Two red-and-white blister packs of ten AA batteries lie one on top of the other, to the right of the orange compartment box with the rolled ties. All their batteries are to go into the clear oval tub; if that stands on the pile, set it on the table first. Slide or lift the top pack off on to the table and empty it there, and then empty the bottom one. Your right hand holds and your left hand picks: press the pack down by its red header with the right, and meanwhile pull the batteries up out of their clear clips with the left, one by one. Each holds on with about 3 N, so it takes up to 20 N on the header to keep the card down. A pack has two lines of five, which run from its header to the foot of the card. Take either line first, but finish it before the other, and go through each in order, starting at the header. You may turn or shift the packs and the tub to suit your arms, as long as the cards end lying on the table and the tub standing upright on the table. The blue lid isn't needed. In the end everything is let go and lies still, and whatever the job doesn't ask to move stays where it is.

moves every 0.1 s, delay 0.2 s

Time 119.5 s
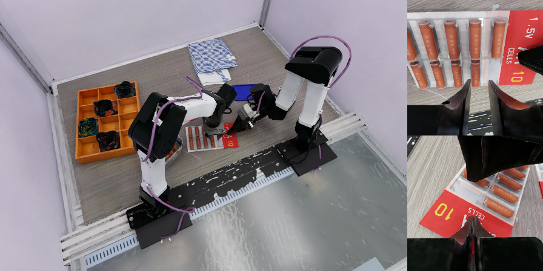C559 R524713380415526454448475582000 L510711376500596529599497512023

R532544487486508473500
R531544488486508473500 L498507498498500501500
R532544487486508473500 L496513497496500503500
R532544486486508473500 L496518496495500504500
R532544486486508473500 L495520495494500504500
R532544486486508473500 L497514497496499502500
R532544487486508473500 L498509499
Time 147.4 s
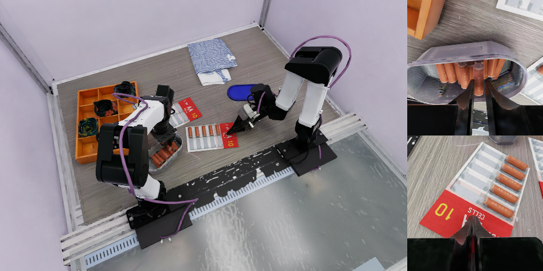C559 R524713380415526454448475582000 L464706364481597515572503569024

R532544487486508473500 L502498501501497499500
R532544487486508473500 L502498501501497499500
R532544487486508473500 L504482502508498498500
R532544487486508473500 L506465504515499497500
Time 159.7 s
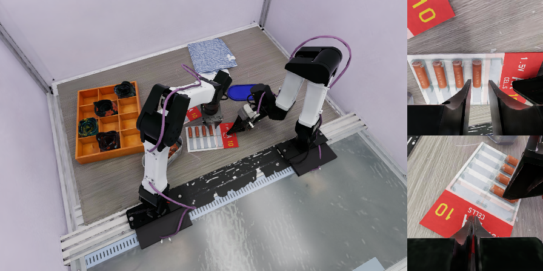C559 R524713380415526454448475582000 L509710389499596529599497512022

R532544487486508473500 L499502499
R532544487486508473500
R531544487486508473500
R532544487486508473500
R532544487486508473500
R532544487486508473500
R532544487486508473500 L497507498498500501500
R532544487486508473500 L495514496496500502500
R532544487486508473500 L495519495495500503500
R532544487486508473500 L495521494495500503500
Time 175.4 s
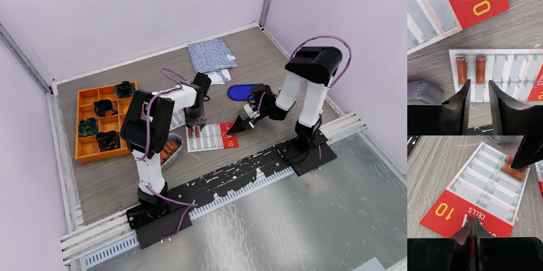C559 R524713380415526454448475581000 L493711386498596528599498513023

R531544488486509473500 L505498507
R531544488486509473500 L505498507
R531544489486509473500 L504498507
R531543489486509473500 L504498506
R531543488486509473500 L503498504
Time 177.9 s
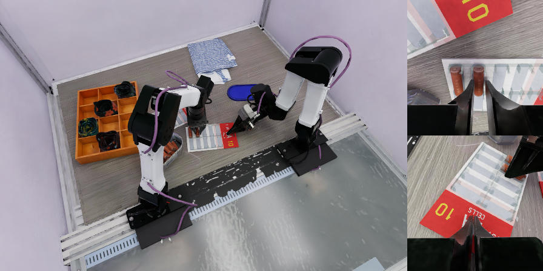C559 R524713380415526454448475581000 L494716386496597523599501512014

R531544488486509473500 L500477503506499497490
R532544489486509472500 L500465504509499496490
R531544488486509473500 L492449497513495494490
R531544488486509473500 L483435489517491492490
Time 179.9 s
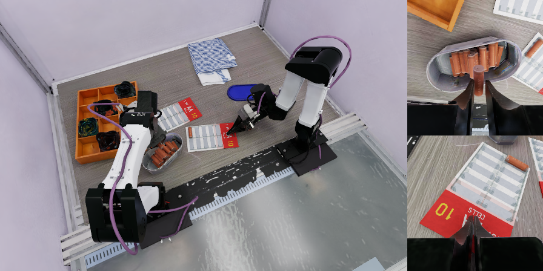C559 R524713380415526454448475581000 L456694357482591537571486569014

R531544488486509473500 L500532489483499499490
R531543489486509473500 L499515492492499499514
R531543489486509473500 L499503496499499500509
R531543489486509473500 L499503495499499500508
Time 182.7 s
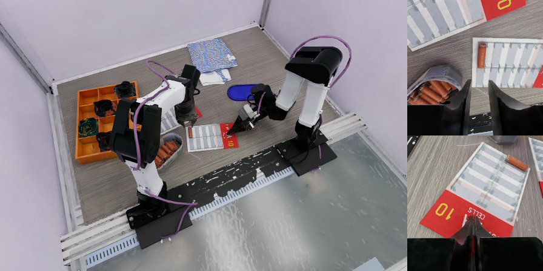C559 R524713380415526454448475581000 L485701385497596529599498515022

R531544488486509473500 L506519505503502499500
R531544488486509473500 L505516504
R531544487486508473500 L505513504501502500500
R531544489486509473500 L505510504500502500500
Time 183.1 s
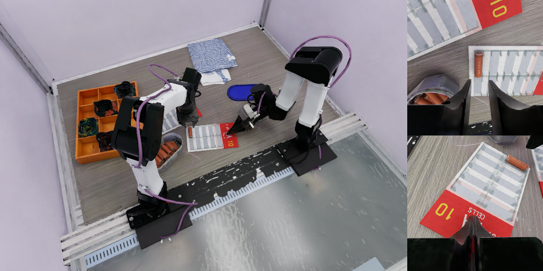C559 R524713380415526454448475581000 L486705386499595532599497514022

R530543489486509473500 L504510502
R531544488486509473500 L503511500498502500500
R531544487486508473500 L503511500497502500500
R531544488486509473500 L503512500497501501500
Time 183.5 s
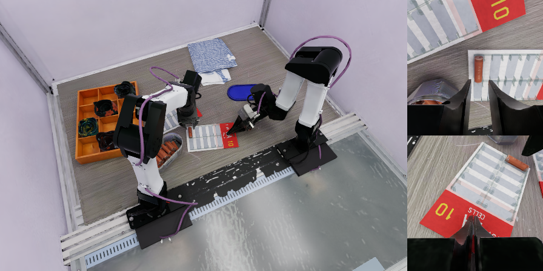C559 R524713380415526454448475581000 L486708387499595531599497514022

R531544488486509473500 L504509500
R531543488486509473500 L504504501
R531543488486509473500 L503500503
R531543489486509473500 L504500503
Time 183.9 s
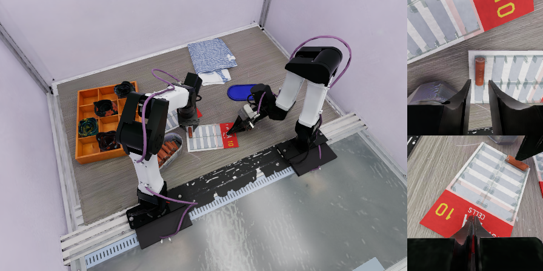C559 R524713380415526454448475581000 L486711386498596528599498513022

R531544488486509473500 L504500503
R531544488486509473500 L504500503
R531544487486508473500 L503500503
R530544489486509473500 L503500502
R531544489486509473500 L502499502
R531544488486509473500 L501499502
R531543488486509473500 L500499502
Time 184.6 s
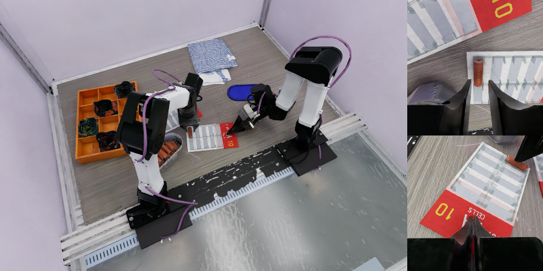C559 R524713380415526454448475581000 L486711386498596528599498513022

R531543488486508473500 L500499502
R531543488486509473500 L500499502
R531544488486509472500 L500498502
R531544487486508473500 L500498502
R531544488486509473500 L500498502
R531544489486509472500
R531544488486509472500
R531544488486509472500
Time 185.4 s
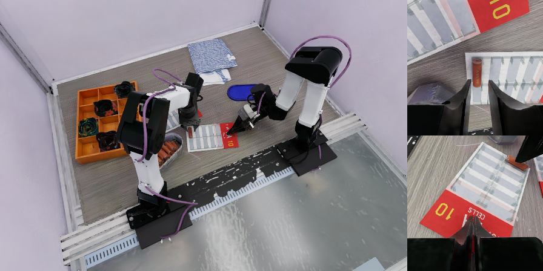C559 R524713380415526454448475581000 L487711386498596529599498513022

R531544488486509472500
R531544489486509472500 L498507498498500501500
R531544489486509472500 L497514497496500501500
R531544489486509473500 L497518496494500502500
R531544489486509473500 L497519495494500502500
R531544489486509472500 L498515497496500501500
R531544488486509473500 L498510499
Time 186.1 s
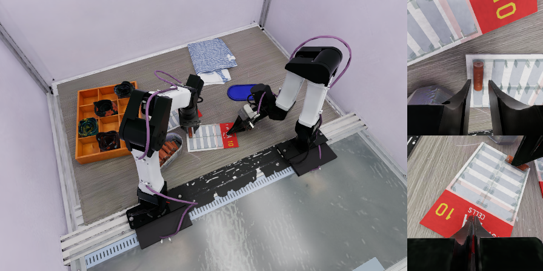C559 R524713380415526454448475581000 L486715385496597524599501513022

R531544488486509472500 L499506501499500500484
R531544488486509472500 L499506500499500500484
R531544488486509473500 L499506499499500500489
R531544489486509472500 L498506498499500500494
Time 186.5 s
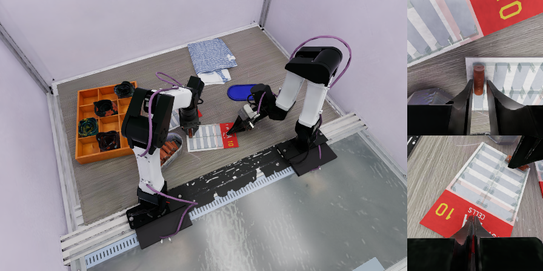C559 R524713380415526454448475581000 L486716385496597523599501513013

R531544489486509472500 L498506498499500500494
R531544489486509472500 L498506498499500500494
R531544489486509472500 L500497500501500499490
R531544489486509472500 L501489502503500499490
R531544489486509473500 L501477503506500497490
R531544489486509473500 L501466504510500496490
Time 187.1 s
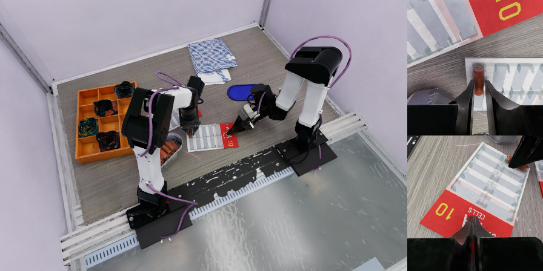C559 R524713380415526454448475581000 L486716385496597523599501513013

R531544488486509472500 L498452501514498495490
R531544488486508473500 L495441497517496494490
R531544488486509472500 L492437493518495493490
R531544489486509473500 L483449482514491494490
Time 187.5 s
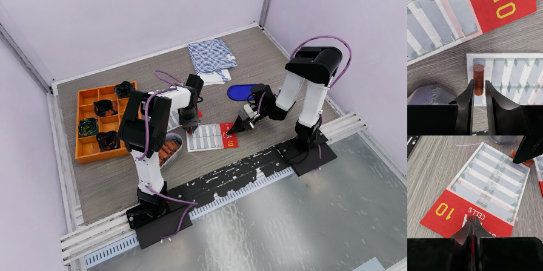C559 R524713380415526454448475581000 L487708387499595532599497513013

R531544488486508472500 L474463471509487496490
R531544488486509472500 L471475467504486497490
R531544488486509472500 L468485463501484498490
R531544488486509472500 L467492461499482498490
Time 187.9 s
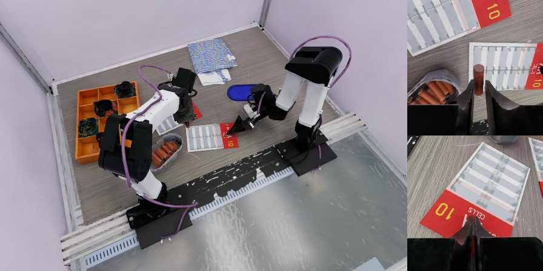C559 R524713380415526454448475581000 L482694383501588547597488520013

R531544489486509472500 L463499457497480499490
R531544489486509473500 L462501454496478499490
R530542490486509474500 L463501455497478499490
R528540490487508475500 L463501454497478499490
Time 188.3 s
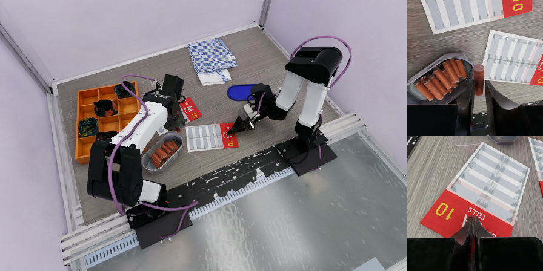C559 R524713380415526454448475581000 L473691374495588547592485536013

R527538490488508476500 L465502456497479499490
R519527493491506482500 L466503456496479499490
R512516498495505488500 L466504455495480498490
R505505502498504494500 L468515455491482498490
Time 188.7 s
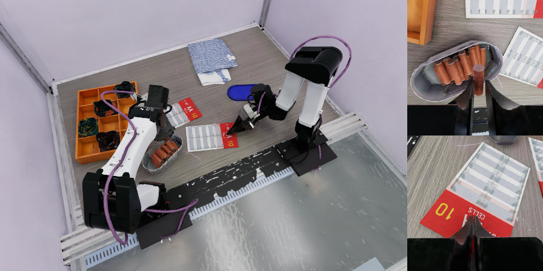C559 R524713380415526454448475582000 L463690364487588547582483554013

R497494506502502501500 L471525456487484498490
R489482509505500506500 L486539466479491497490
R483471512508498511500 L498547476474497496490
R484457513507499510514 L505539485477502496490
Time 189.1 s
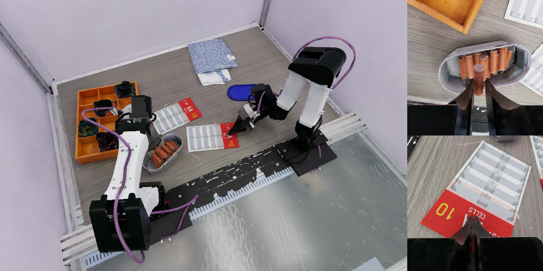C559 R525713380415527454448477582000 L452694354478590538569487571013

R485444514506499509507 L506529489483502496490
R490433515506499509529 L505511494493502497514
R497431515505499507520 L504500498500501498510
R501452511502499504518 L504500497500501498509
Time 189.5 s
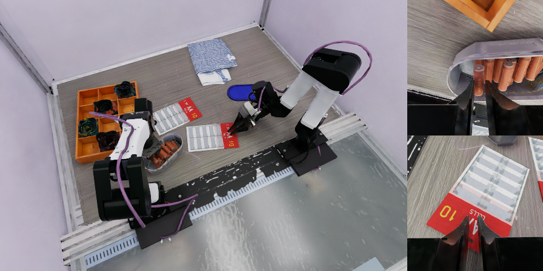C559 R524704381415527455449475582011 L452705351481597515569502573014

R508455506499497501532 L504485497508502499500
R513451503497496500531 L503470498516501499500
R516436505499496502540 L505455496523501500516
R517424505500496505532 L507448491523502500516
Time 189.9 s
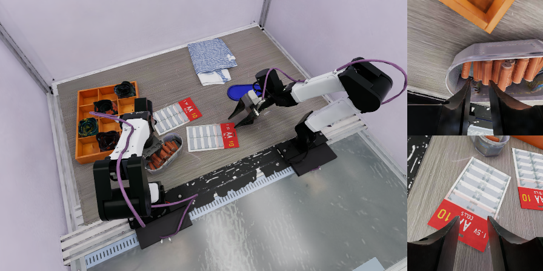C559 R528696383415531457450481584058 L452703352480596521569498573023

R512441500500495506526 L510456486516502500540
R507463495499494505511 L511466485509502499540
R501478494500494506500 L509475486504501499540
R496478499502495508500 L506482485502499499521
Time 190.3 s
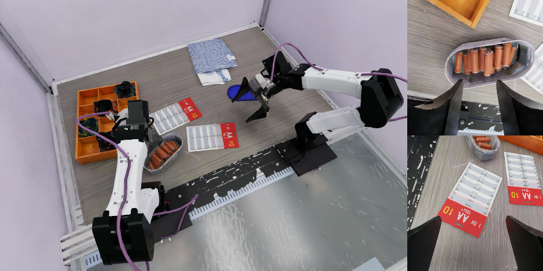C559 R534682385416533457450483585090 L454687352480586547571480568069

R491474504505496511500 L504483487502498500511
R488472506506496512500 L503485489503498500500
R488473507506497512500 L502486490
R490479506505498510500 L501487491502498501500
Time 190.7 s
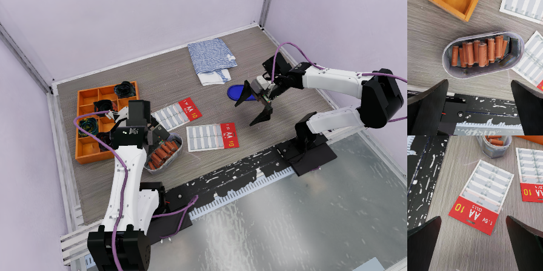C559 R535682383417533454448486584090 L456683350481585549571478567089

R494488504503499507500 L501486492503499501500
R497494503502500504500 L501486492504499501500
R499497502 L499489492503499501500
L499492493
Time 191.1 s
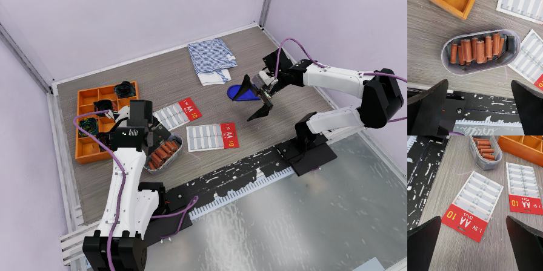C559 R532677384416527453448478582090 L457680349480584551571476566089

L499494494
L499495494
R501502500 L499495495
R501503500 L499495495
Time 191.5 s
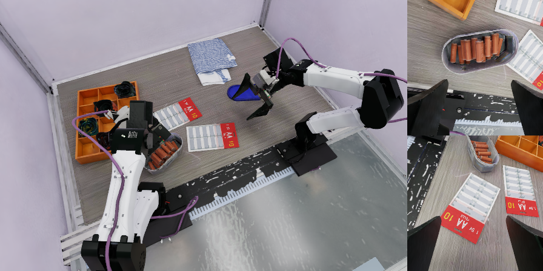C559 R532676385415526454448476582090 L457680349480583552571476566089

R501503500 L499495496
R501503500 L499497497
R501503500 L500499498
R501503500
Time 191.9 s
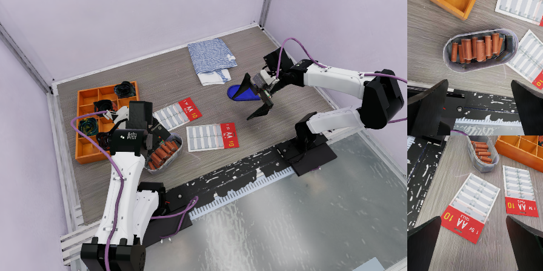C559 R532676385415526454448476582090 L456678348479583552570476567089

R501503500
R501503500
R501503500
R501503499
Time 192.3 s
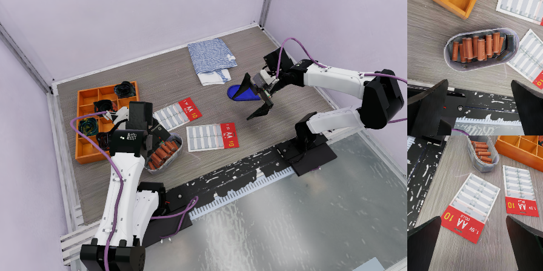C559 R532676385415527454448477582090 L456678347479583552570476567089

R501502499
R501502499
R501502499
R501502499
R501502499
R500502500
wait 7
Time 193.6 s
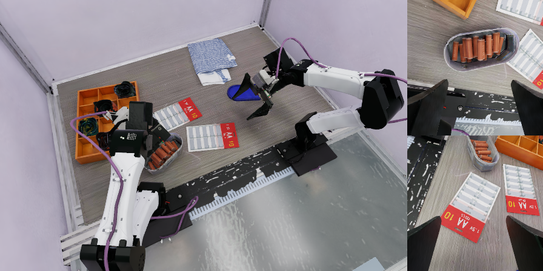C559 R532676385415527454448477583090 L456678347479583552570476567089

hold
hold
hold
hold
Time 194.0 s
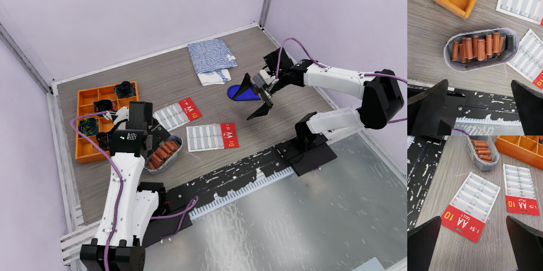C559 R532676385415527454448477583090 L456678347479583552570476567089

hold
hold
hold
hold
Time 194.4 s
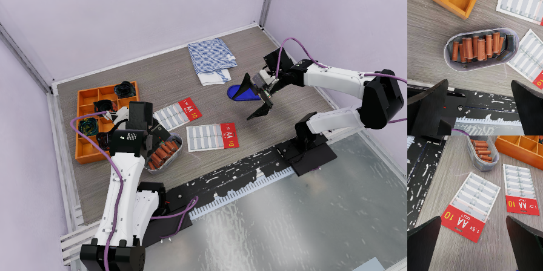C559 R532676385415527454448477583090 L456678347479583552570476567089

done
